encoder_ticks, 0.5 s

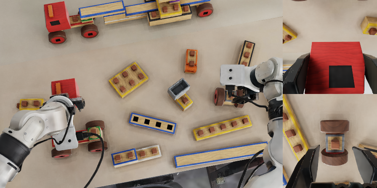R joints -77 -64 71 51 24 -2 81, 333 -258 73, 4 26 -97, 98 -18 -1, 46. L joints -115 76 -106 -6 28 -39 -48, 329 175 130, 43 2 -90, -4 100 1, 64. Camera 70 17 929, 31 -3 -95, -10 -100 0
1175,1316,2861,2624,2324,2021,2965,46,738,2911,844,1983,2365,1608,1502,64

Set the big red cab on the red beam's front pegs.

1175,1316,2861,2624,2324,2021,2965,47,722,3112,836,1746,2364,1621,1450,23
